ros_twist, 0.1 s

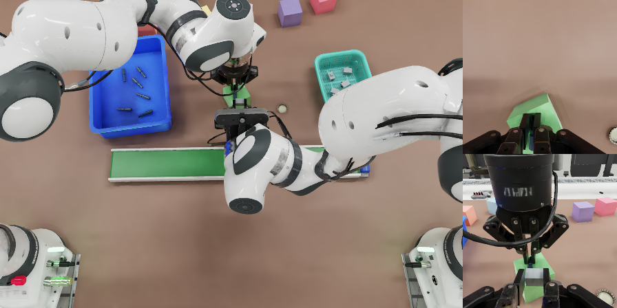R 388 -7 113, 89 3 -45, 3 -100 0, 23. L 473 8 71, 5 0 -100, 4 -100 0, 8. Camera -86 0 1038, 34 2 -94, 0 -100 -2

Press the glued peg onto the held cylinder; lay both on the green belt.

right_twist: {linear: {x: 0.064, y: 0.008, z: -0.017}, angular: {x: 0.00, y: 0.00, z: 0.00}}
right_gripper: {position: 0.000}
left_twist: {linear: {x: 0.000, y: 0.000, z: 0.000}, angular: {x: 0.00, y: 0.00, z: 0.00}}
left_gripper: {position: 0.000}
